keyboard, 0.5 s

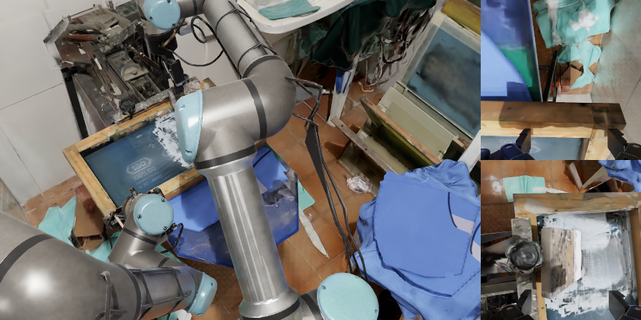R -188 946 951, 13 97 -22, 49 -25 -83, 88. L -279 1027 607, -38 77 52, -81 0 -59, 88. Camera 1081, 0 81 59, 100 0 0

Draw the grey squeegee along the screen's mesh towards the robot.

R> d1 f5 s1 L> d1 r2 s4
